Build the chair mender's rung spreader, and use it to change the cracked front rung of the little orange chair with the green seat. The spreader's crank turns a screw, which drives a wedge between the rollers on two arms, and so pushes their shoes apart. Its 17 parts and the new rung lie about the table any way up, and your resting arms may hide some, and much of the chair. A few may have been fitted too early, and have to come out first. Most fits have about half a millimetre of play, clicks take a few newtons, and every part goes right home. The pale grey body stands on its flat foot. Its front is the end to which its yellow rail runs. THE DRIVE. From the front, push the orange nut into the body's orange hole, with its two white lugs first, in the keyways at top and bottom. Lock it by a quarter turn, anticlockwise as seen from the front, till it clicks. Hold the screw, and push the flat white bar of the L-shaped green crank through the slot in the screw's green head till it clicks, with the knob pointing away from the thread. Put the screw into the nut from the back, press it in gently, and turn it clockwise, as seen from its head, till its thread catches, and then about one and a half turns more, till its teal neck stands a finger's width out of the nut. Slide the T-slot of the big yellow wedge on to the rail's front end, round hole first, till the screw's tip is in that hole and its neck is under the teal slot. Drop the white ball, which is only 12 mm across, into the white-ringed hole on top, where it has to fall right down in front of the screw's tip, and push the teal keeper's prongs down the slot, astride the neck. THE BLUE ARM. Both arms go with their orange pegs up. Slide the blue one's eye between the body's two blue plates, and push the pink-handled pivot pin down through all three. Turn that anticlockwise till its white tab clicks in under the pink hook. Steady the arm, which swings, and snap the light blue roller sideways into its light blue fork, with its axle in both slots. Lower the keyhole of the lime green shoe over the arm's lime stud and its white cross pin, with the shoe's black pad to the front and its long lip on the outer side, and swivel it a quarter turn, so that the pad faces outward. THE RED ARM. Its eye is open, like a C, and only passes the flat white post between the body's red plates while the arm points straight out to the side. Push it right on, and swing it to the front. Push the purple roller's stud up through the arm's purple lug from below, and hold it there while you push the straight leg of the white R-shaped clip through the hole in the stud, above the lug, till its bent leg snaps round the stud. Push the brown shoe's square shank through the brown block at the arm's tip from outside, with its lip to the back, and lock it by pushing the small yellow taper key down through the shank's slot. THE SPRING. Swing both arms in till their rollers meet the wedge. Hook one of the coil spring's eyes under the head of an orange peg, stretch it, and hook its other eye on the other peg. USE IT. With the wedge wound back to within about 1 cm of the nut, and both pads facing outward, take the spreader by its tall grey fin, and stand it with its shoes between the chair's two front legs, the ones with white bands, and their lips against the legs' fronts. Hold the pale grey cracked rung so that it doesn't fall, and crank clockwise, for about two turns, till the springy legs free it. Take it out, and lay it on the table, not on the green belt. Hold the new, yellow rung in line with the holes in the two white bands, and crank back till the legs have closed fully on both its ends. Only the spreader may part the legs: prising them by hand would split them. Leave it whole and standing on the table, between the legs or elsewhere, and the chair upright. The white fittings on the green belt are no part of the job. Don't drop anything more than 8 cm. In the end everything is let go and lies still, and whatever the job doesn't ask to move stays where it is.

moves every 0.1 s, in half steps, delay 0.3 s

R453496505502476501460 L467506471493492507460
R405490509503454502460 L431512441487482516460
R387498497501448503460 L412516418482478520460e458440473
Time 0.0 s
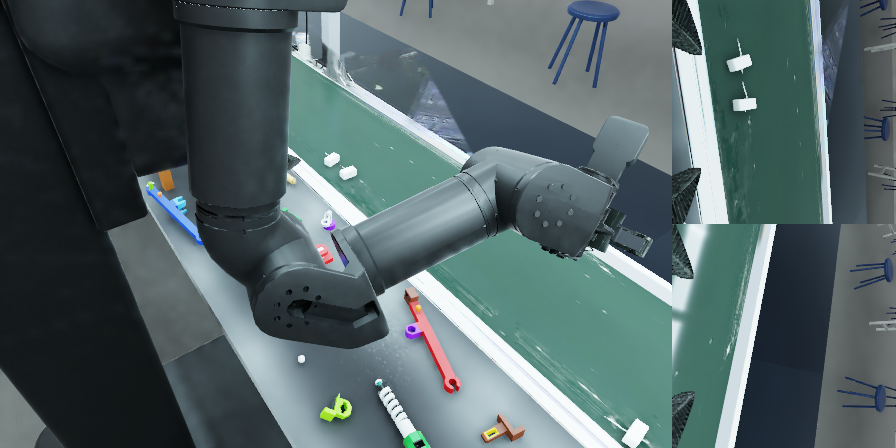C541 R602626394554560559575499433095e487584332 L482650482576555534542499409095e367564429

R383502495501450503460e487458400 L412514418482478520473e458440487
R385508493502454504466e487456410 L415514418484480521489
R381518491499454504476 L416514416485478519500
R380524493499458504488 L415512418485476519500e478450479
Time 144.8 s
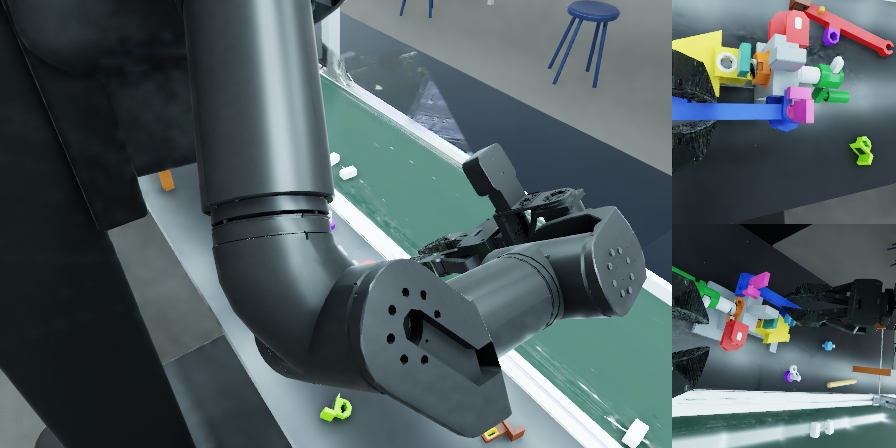C541 R531632381446566552570500572022e501564299 L485655405521591464413500450016e415579477

hold
hold
hold
R474504528517512511500
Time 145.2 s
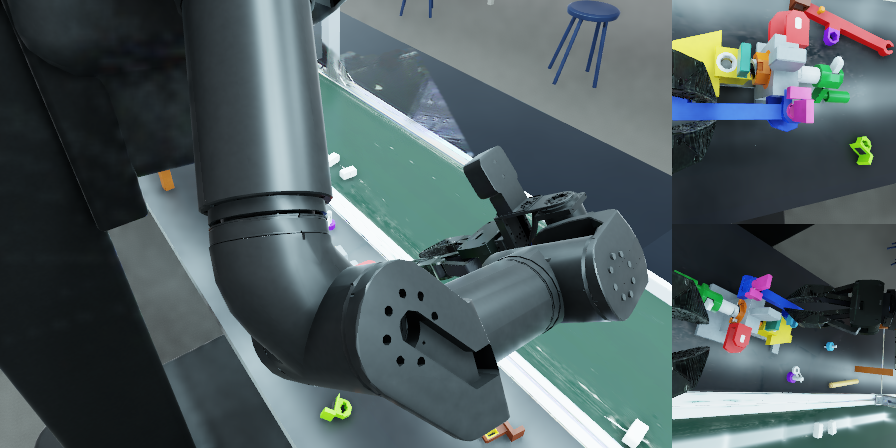C541 R531632380446566552570500571022e501564299 L485655405521591464413500450016e415579477

R445508557533524522500
R415520538516526515500
R404524508491524506500
R402520507475526491500
R401522519465532480500
R431504517482518488500
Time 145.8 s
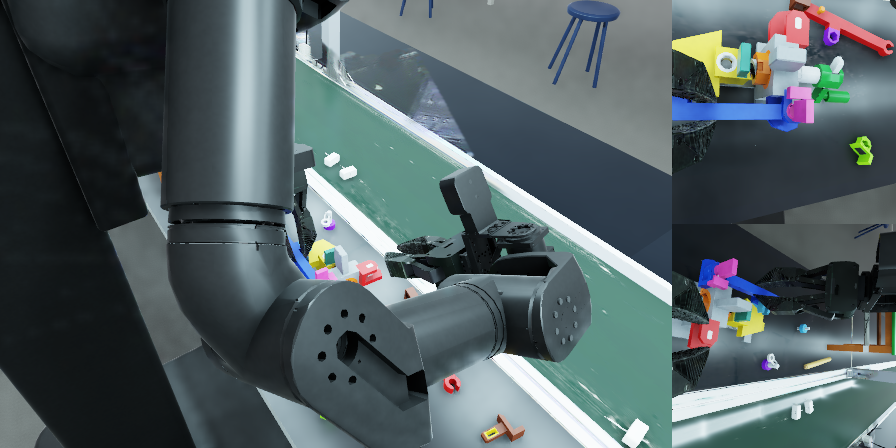C541 R521635387451556567580499560022e489566300 L485655405521591464413500450016e415580477

R460490510
R496500499
hold
hold
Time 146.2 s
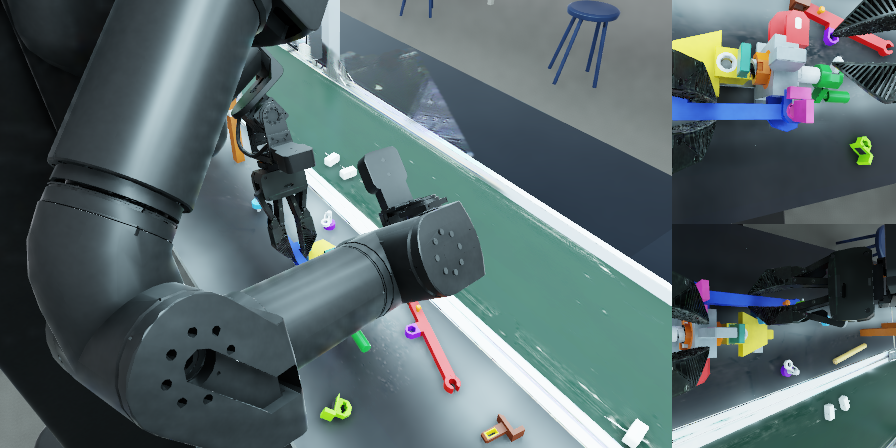C541 R507638390467571563588500547022e470560295 L485655405521591464413500450016e415580477

R493510514501502498500
R489520524
R487516520
R492514516
R493516517
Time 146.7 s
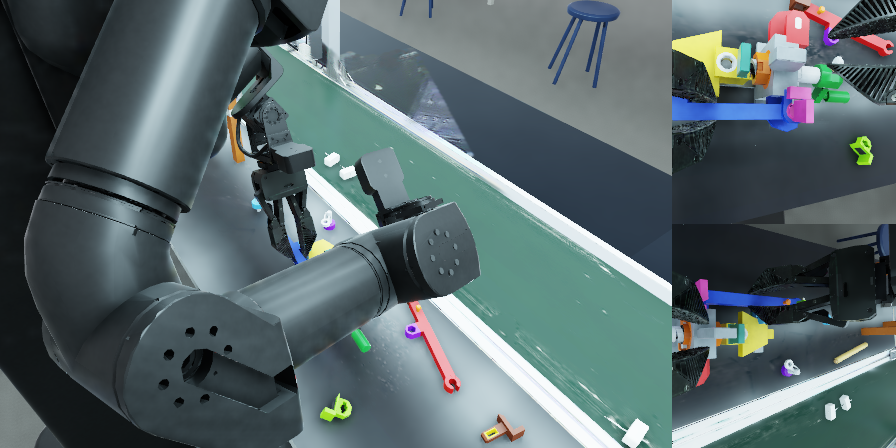C541 R506640391468571563589500546022e470561295 L485655405521591464413500450016e415580477

R492516516
R495510511
R496508509
R495510511
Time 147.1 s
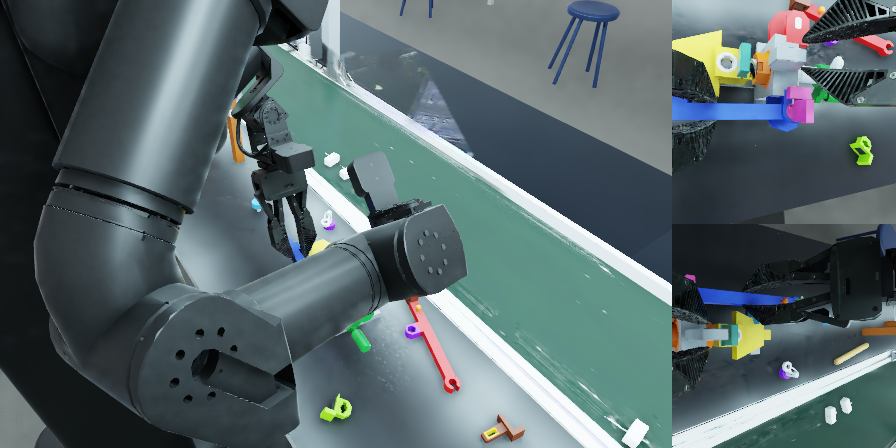C541 R504643394468571563589500546022e469563297 L485655405521591464413500450016e415580477

R495510511
R495510511
R496510509
R498506506
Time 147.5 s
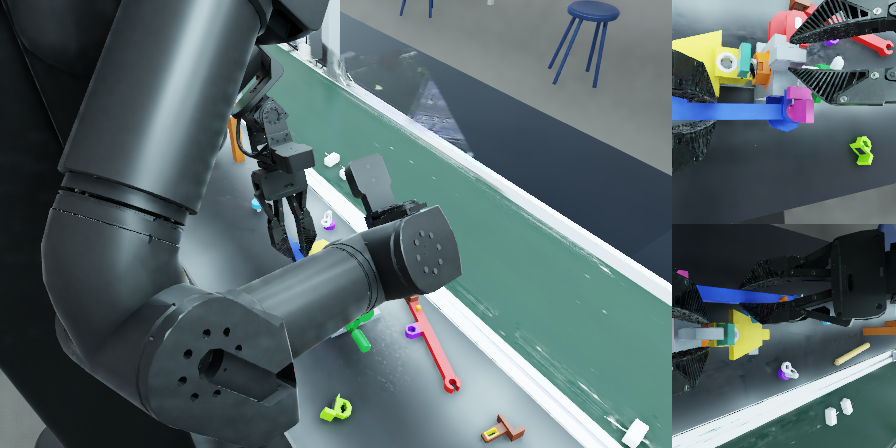C541 R503645396468571563589500546022e469564298 L485655405521591464413500450016e415580477

hold
R499500502499500497478
R499500502498500499478
R498498503500500500485
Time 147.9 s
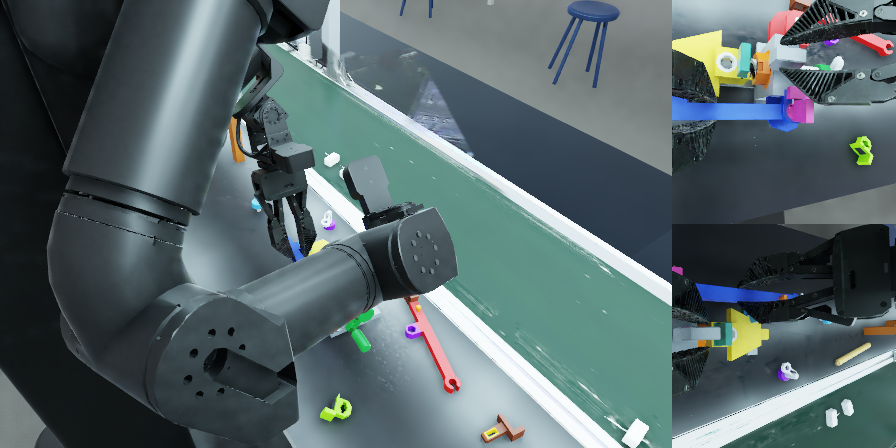C541 R503646397468570563589500546022e470565299 L485655405521591464413500450016e415580477

R502498504501500498489
R502498504501500498489
R502498504501500498489
hold
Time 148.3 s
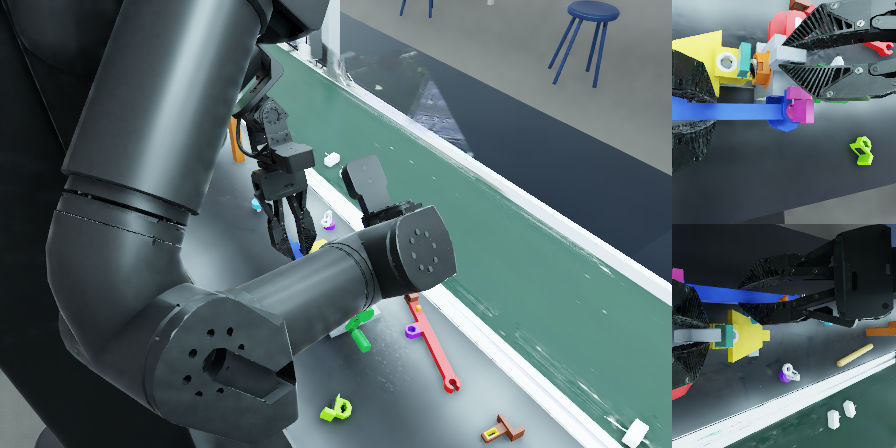C541 R502646397468571562589500546012e469565299 L485655405521591464413500450016e415579477

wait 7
R502490504 L500490500
R502480504 L500482500
R504482501503510499490 L500484500
R509488497503518499490 L501490498
R508494496500524500490 L498496499
R508494496500524500490
R508492496503522499490
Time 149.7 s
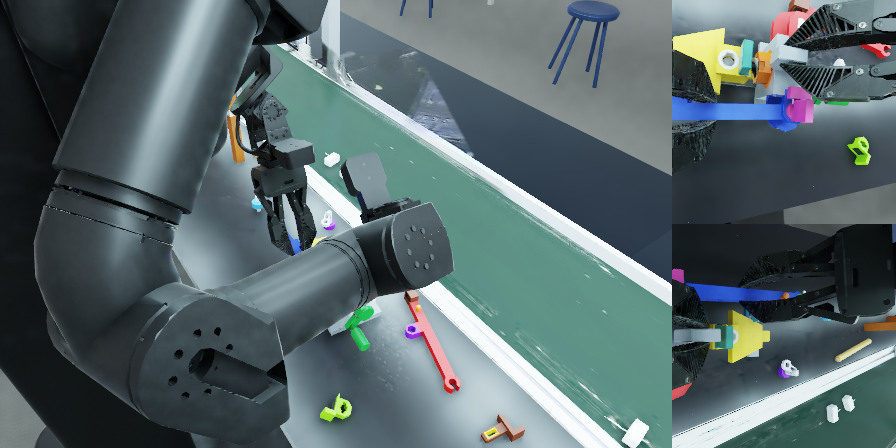C541 R503645396471571564591499542012e467563299 L485653405521591464413500450016e415579477

R508492496503522499490
R508492496500524500490
R508492496500524500490e477478492
R508492496501522498490e483474486
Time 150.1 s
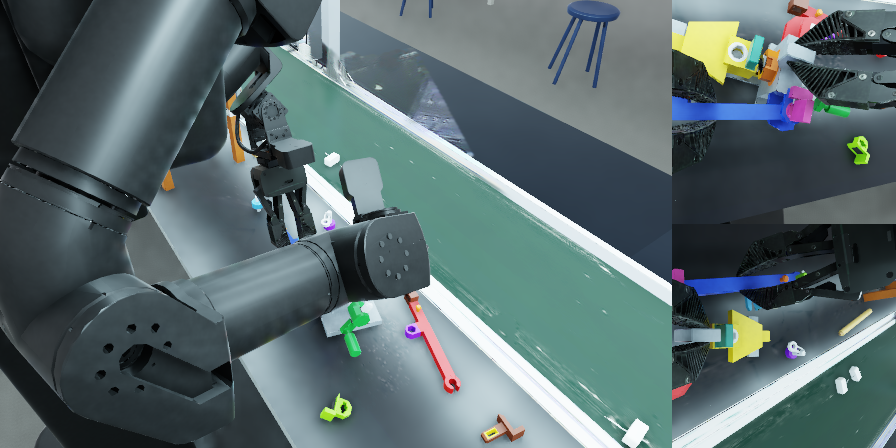C541 R504645395482571568597500526012e459560299 L485653405521591464413500450016e415579477

R504492493501520498490
R504494493501522498490
R505494492501524498490e481476492
R505494492500524500490e490474486
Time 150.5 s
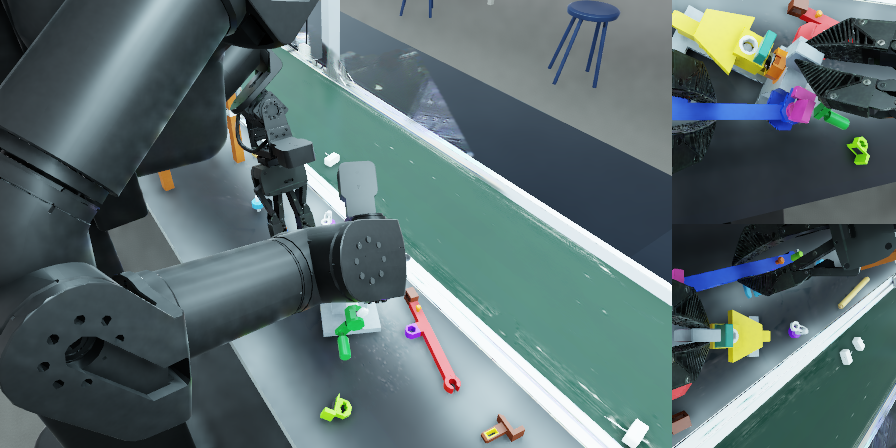C541 R506645393494572569600500510012e453556298 L485653405521591464413500450016e415579478

R505494492500520500490
R502496497501512498490 L499502497
R502500501 L500504500
R503500502e528496480 L501506498
